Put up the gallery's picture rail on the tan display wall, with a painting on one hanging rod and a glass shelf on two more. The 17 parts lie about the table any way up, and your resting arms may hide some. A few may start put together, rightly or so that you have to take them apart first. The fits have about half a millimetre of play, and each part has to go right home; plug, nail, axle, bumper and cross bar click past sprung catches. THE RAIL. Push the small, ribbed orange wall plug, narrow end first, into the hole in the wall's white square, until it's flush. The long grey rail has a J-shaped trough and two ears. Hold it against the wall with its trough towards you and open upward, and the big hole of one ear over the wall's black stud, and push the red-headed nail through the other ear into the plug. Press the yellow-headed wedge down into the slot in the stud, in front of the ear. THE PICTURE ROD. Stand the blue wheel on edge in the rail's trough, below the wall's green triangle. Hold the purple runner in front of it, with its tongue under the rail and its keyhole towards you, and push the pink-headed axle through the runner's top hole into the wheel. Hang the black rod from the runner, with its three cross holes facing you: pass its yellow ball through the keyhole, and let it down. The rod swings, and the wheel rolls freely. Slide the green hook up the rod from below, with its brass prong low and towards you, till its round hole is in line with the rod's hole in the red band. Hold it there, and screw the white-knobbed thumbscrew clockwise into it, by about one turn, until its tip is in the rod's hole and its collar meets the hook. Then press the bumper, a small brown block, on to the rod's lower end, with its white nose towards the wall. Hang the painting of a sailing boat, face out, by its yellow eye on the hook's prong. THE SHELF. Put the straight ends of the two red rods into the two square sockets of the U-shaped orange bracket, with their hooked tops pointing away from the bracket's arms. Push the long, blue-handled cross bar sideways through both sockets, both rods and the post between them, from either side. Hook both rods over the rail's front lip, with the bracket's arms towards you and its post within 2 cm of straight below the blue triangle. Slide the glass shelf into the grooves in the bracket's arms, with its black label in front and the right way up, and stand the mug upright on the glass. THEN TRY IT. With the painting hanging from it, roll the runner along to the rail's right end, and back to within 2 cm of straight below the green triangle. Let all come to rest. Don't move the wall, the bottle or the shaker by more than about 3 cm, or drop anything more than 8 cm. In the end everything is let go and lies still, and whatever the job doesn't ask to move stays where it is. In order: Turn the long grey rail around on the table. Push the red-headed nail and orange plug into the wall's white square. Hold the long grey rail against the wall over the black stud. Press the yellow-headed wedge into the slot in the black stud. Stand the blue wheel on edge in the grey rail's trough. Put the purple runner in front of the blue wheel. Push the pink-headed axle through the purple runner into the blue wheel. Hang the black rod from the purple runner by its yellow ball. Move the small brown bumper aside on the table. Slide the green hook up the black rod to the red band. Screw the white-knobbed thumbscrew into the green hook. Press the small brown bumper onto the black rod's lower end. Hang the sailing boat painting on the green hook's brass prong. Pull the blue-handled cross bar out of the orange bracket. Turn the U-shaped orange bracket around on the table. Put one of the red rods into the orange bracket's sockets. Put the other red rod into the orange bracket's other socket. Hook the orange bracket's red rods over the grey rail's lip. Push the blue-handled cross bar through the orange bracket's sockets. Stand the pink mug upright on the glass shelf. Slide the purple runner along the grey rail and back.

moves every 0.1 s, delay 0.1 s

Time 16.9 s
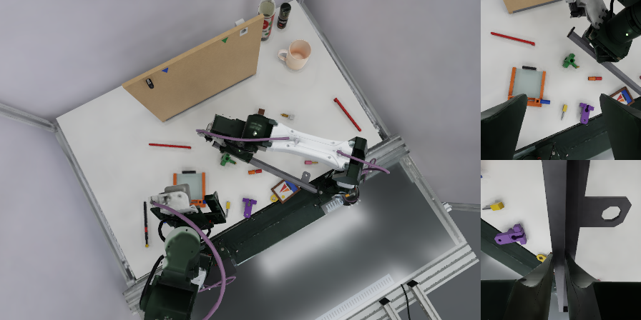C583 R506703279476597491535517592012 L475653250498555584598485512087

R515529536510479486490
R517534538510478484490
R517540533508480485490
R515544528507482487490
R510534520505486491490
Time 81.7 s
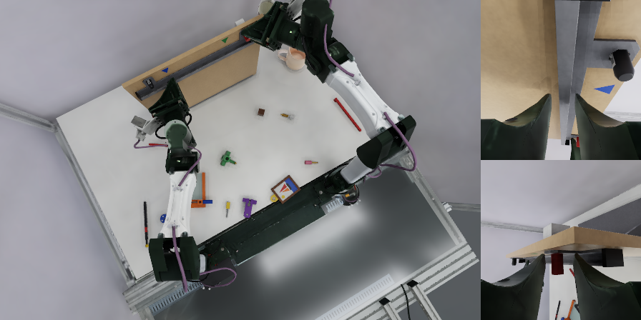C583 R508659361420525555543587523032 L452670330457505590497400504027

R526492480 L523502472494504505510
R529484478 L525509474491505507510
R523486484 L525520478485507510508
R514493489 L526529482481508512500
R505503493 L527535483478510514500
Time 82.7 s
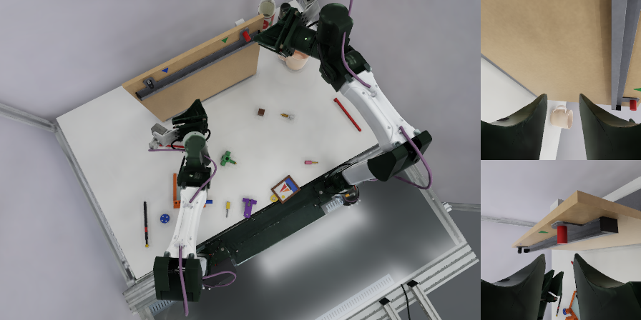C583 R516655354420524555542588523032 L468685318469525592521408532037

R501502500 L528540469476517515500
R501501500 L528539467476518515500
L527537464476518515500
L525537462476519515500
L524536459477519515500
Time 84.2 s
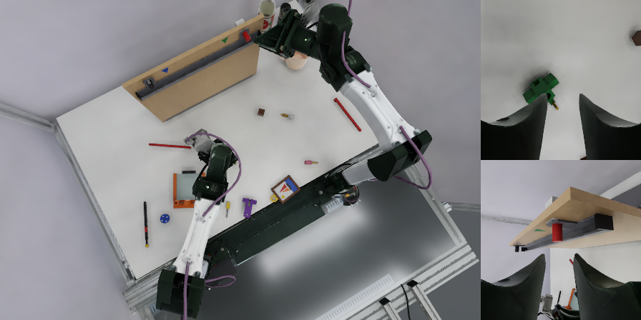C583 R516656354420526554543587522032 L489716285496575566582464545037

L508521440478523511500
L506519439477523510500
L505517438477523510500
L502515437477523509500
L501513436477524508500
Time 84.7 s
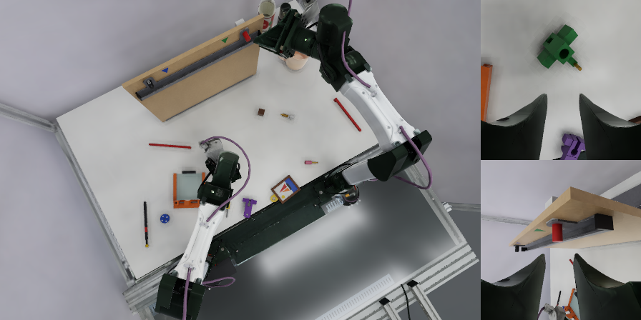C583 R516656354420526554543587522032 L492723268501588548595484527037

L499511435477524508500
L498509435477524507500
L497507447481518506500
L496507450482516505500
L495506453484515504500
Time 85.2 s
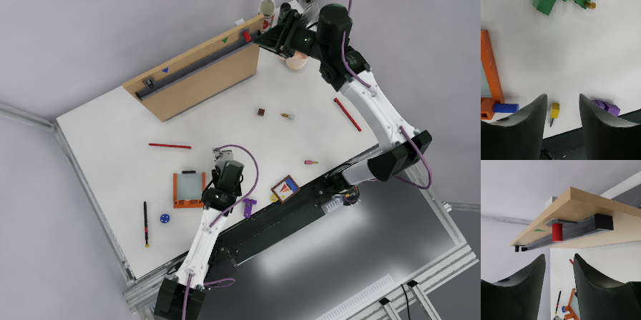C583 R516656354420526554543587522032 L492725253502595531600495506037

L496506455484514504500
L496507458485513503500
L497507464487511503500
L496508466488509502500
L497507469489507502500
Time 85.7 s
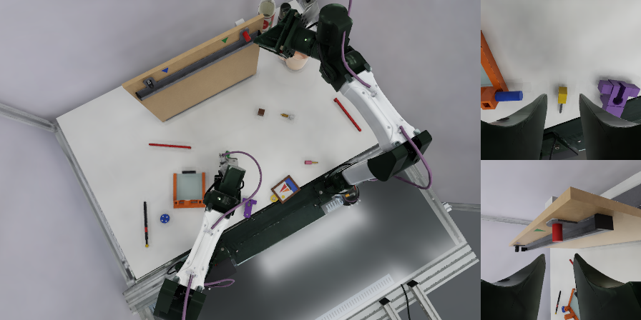C583 R516656354420526554543587522032 L491728245502598521600499493037

L497508473490506501500
L498508476491505501500
L498510478491504501500
L499510480492503501500
L499508482493503501500
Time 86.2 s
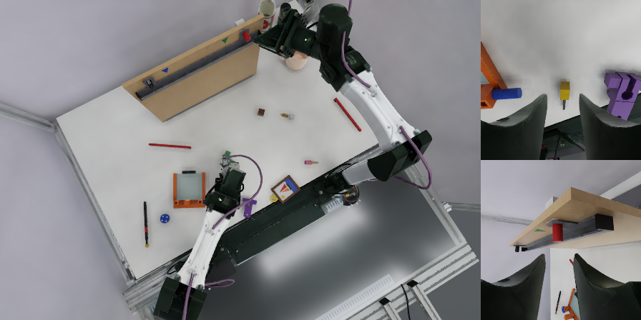C583 R516656354420526554543587523032 L491729242502598518599500490037

L500507483493503500500
L499506484493502500500
L500505485493502500500
L499505484493502501500
L499505484493502501500
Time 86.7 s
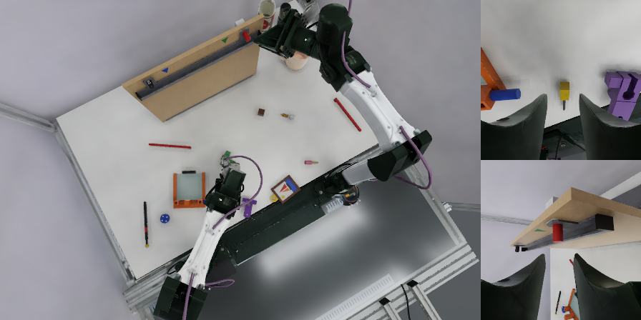C583 R516656354420526554543587523032 L491730242503598517599499489037

L498505485494501501500
L498503487495501501500
L498501491496500501500
L499500496
hold
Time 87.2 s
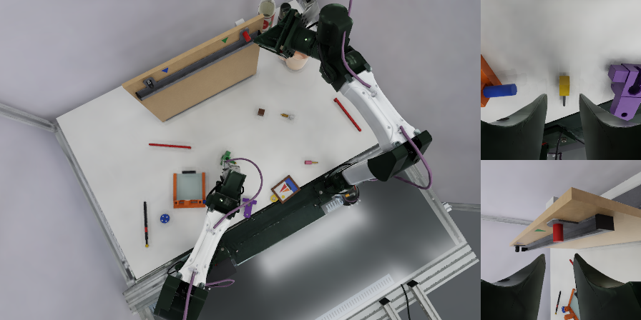C583 R516656354420526554543587523032 L491731238502599511599500488037

hold
L501499502
L501498502
L501498502
L501498502
L501498503
L501498503
L501498503
L501498502
L501502503
L501506503
L501505503
L501508503
L501510503
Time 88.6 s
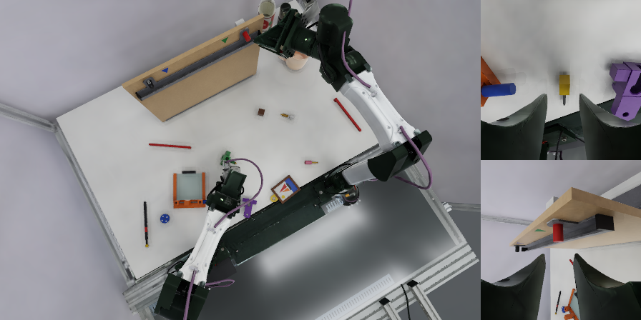C583 R516656354420526554543587523032 L491732238502599511599500487037

L501511503
L500513501501501500500
L500514500
L499514498
L499511499
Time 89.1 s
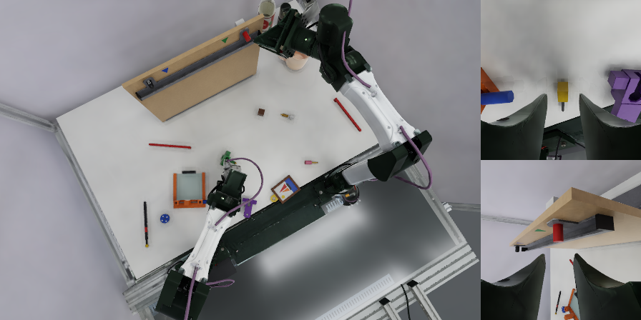C583 R516656354420526554543587523032 L491734239502599512599499487037

L499509499
L499507499
L498507498
L498507497
L498506497
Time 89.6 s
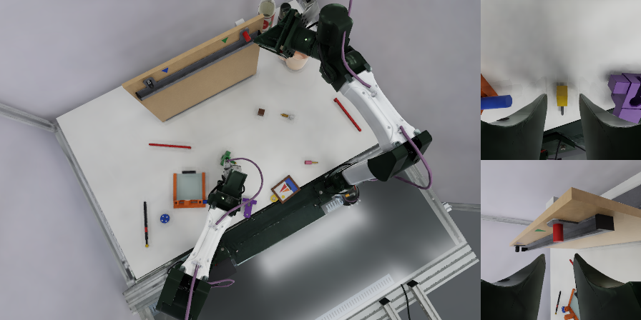C583 R516656354420526554543587523032 L491736239502599512599499487037

L499504498
hold
hold
hold
hold
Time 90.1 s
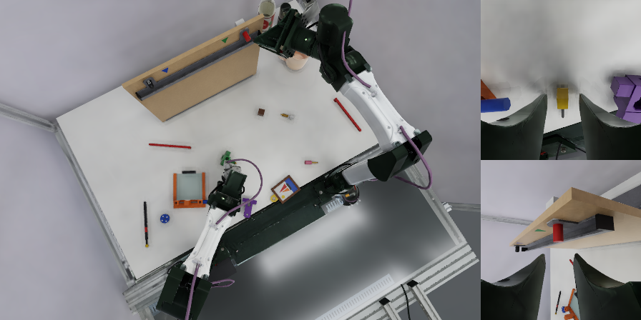C583 R516656354420526554543587523032 L491737239502599512599499487037

hold
L499500500499500500463
L499500500499500500463
L499500500499500500476
L500500500500500500486
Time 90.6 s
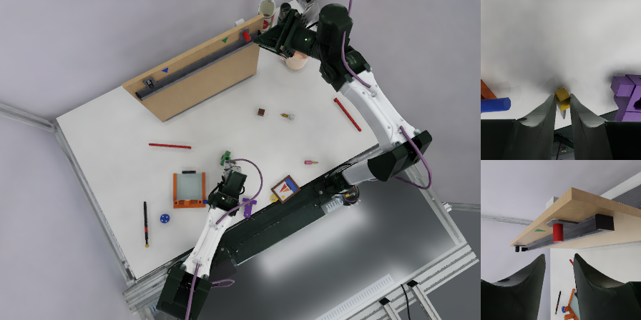C583 R516656354420526554543587523032 L491736239502599512599500486017

L500500500500499500484
L500500500500499500484
L499500500500499500484
L499490500
L499480500
L500471500
L501461502
L502465504
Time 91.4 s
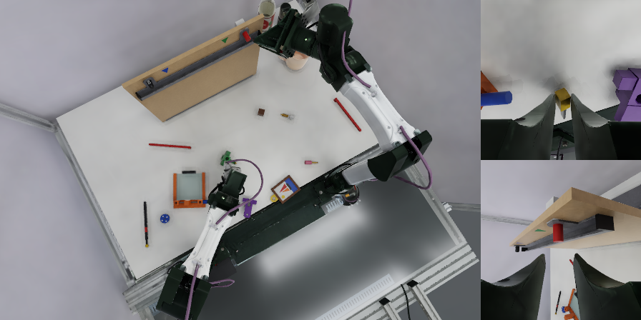C583 R516656354420526554543587523032 L491733238501600510599500486018

L501474502
L499485499
L500489500
L501489502
L501489504
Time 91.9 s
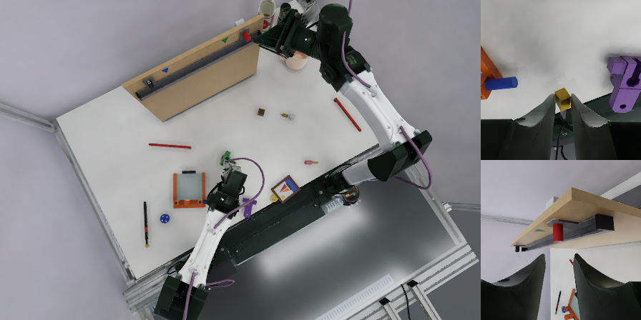C583 R516656354420526554543587523032 L491729237501600509599500486018

L502491504
L501495503
hold
hold
hold
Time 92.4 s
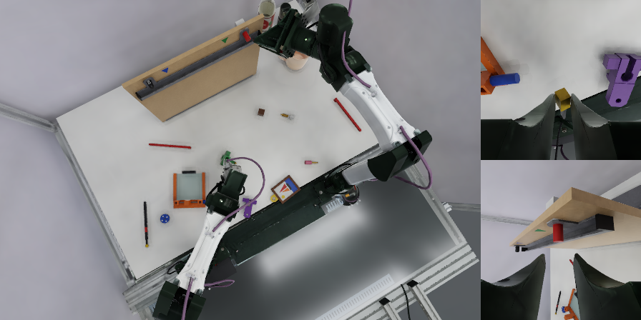C583 R516656354420525554543587523032 L491726238502599512599500486018

R494500494504497499500 L501493510504499500490
R489500488508495498500 L503485520509499501490
R485500482512492498500 L504475530514499501490
R481498478515490497500 L503469536518498502490
R481495478516490498500 L501471532517497502490
R481494478517490498500 L500468532518497503490
R482495478518490498500 L500467532518496503490
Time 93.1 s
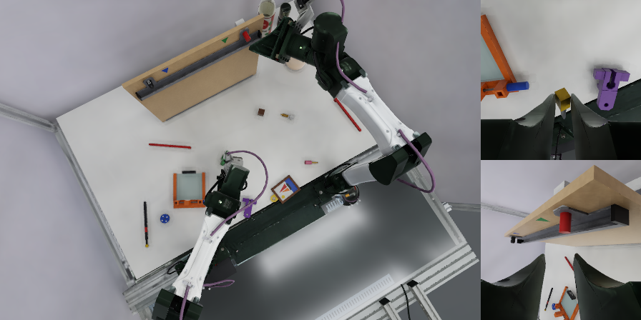C583 R512657348417521551543583536032 L493716249502596528599501488018

R481496476519489498500 L501463535520496502490
R480495474520489498500 L501459535521496502490
R480495474520489498500 L500457534522495502490
R481494474520489499500 L501454534522495501490
R486495481516491499500 L500466527518495501490
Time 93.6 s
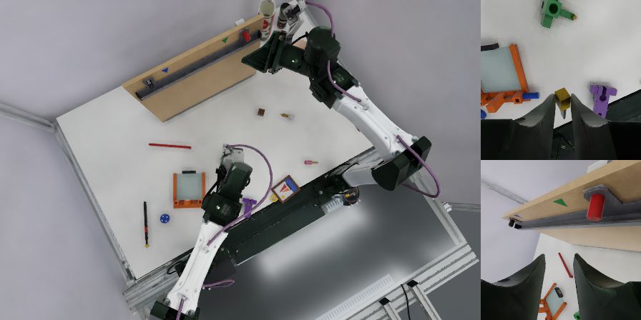C583 R507657341412515545541574554032 L493704258500589545599505491018

R487496480516491499500 L500464526518495500490
R486496479516491499500 L499462525518494500490
R484497474517490499500 L500454528521494500490
R486497477514491500500 L500459524519495499490
R486496479515491500500 L498458525519494499490
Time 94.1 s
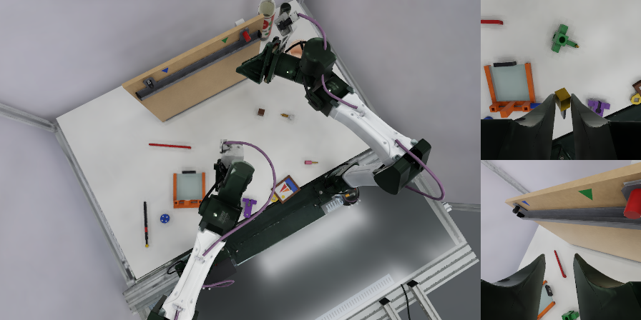C583 R502656334408509539536562570032 L493690266497579561600507496018

R485495481517491501500 L496458526519493499490
R482496479519490500500 L495452530521492499490
R477496479520489501500 L492451536523491498490
R475495482521490501500 L489453540524491498490
R475496486520490501500 L487456542523491498490
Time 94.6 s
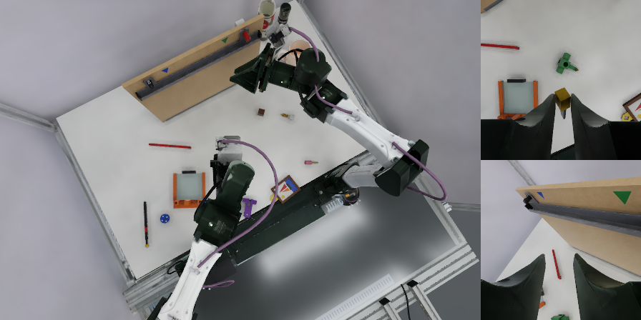C583 R498654329405502533529550581032 L492678272495569573600506502018

R472500491519491500500 L482459546523491499490
R469505495518491499500 L480461549522491500490
R466505498518491500500 L478465553522491501490
R472499498515493501500 L483474544517493502490
R473493497516493502500 L481474542517494502490
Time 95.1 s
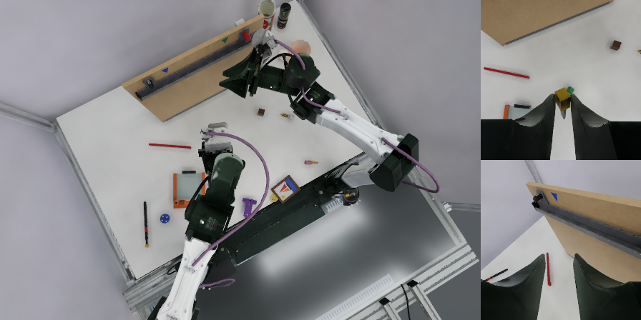C583 R489655327403496523521532592032 L485666286488552585599502513018

R473491495517493503500 L479471542518494502490
R468491495519492503500 L474466546520493502490
R472496495516493502500 L478470540518494502490
R472500495515493502500 L477470539518494503490
R472500494516493502500 L475468538519493503490
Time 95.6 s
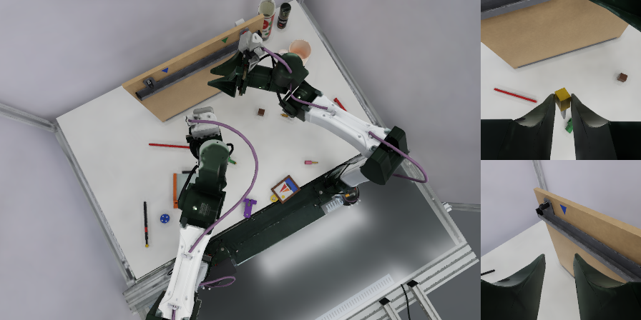C583 R482653326402490517515518597032 L479661296483541589598501518018

R469498494518493503500 L468464541521492504490
R473498493515493503500 L473468535518493503490
R474500493515494503500 L471466532518493504490
R475500493515494503500 L469464530519492504490
R472499493516494503500 L463461532521491505490
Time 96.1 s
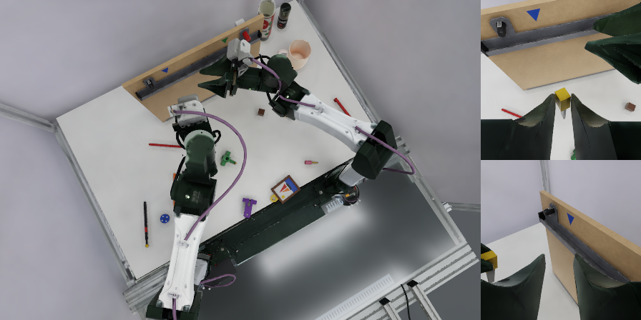C583 R475653326402485509509501600032 L469654306475527593597501526018

R476500493513494502500 L469467527518492504490
R477502492512495502500 L468467526518492505490
R477503492512495502500 L467465524518492506490
R478503493511495503500 L466464523518492506490
R481504493508496502500 L463464521518492506490
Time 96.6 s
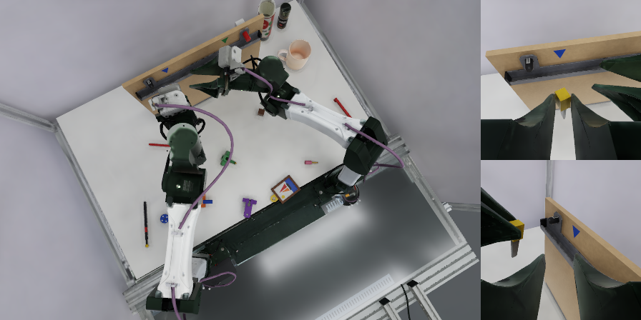C583 R469652324402481502504489599032 L459648313467514593594501533018

R486505495505497500500 L465465518518492506490
R489503496504498500500 L474470514515494505490
R490503496503498500500 L477473512514495505490
R490504496 L479475511513495504490
R490505496 L478478512512495504490
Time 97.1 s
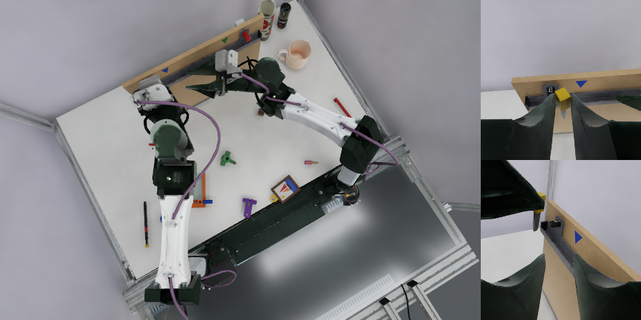C583 R467652324402479500503483599032 L449641318460501592592501540018

R491505497 L477482514511495504490
R494505498 L483485512510496503490
R498503500 L486489512508497503490
L489490511508498503490
L489491511507498503490
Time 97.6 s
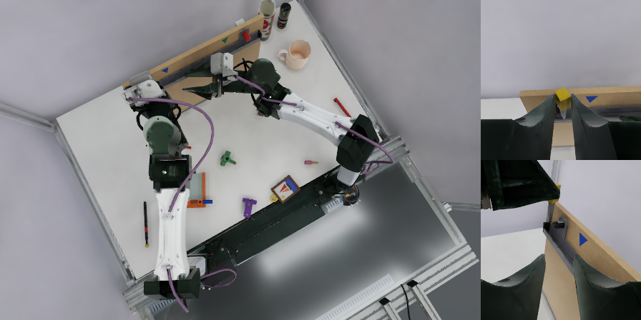C583 R465653323402480498501482598032 L444640321457497590590500543018

L489491510507498502490
L490492510507499502490
L490492510507499502490
L491493510507499502490
L493492509506499502490
